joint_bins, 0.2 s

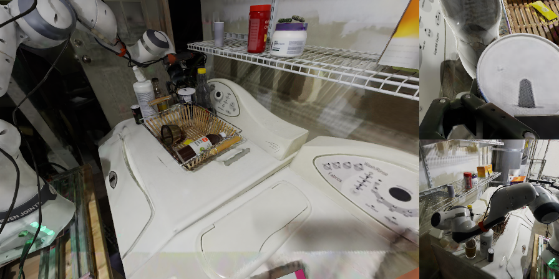R joints 42 43 -18 -76 -27 93 -51, 627 164 98, -4 -70 -71, -100 9 -2, 85. Camera 274 -544 437, 44 66 -60, 81 -58 -4

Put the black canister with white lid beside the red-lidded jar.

128 128 128 128 128 128 128 129
